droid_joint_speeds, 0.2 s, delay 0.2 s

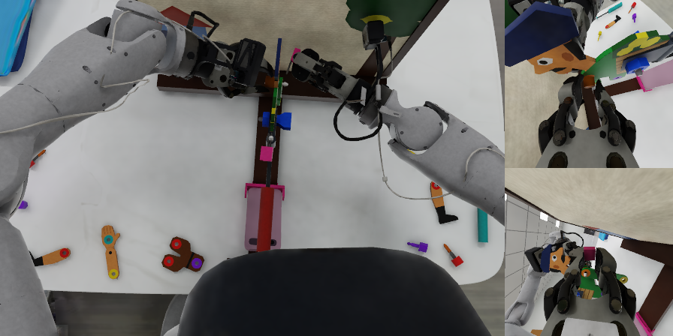R joints -22 -47 -4 -77 53 -33 9, 534 -49 272, 53 85 2, 25 -13 -96, 19. L joints -6 -65 28 -60 57 -41 38, 493 13 268, -7 -85 -53, -91 26 -31, 19. Camera 193 31 1072, 17 0 -99, 1 -100 0

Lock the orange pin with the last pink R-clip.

[0.00, 0.00, 0.00, 0.00, 0.00, 0.00, 0.00, 1.00, -0.01, 0.06, 0.00, -0.12, -0.02, 0.04, -0.06, 1.00]
